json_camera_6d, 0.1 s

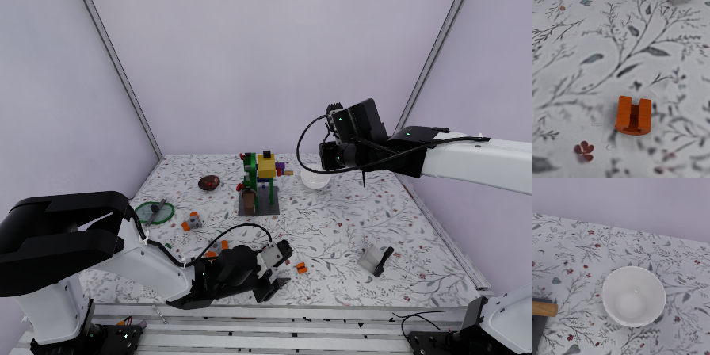R 179 -70 557, -7 -16 98, 98 -19 3, 48. L 41 253 543, 78 13 61, 43 61 -67, 57. Camera 598, -2 -74 -67
{"right": {"position": [0.179, -0.070, 0.557], "rotation": [-0.186, -0.967, -0.174, 0.980, -0.194, 0.033], "gripper": 0.048}, "left": {"position": [0.041, 0.253, 0.543], "rotation": [0.457, -0.786, -0.417, 0.430, 0.605, -0.670], "gripper": 0.057}}

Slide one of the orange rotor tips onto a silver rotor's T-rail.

{"right": {"position": [0.179, -0.070, 0.559], "rotation": [-0.186, -0.967, -0.173, 0.981, -0.194, 0.031], "gripper": 0.049}, "left": {"position": [0.046, 0.251, 0.539], "rotation": [0.439, -0.785, -0.437, 0.415, 0.608, -0.676], "gripper": 0.056}}
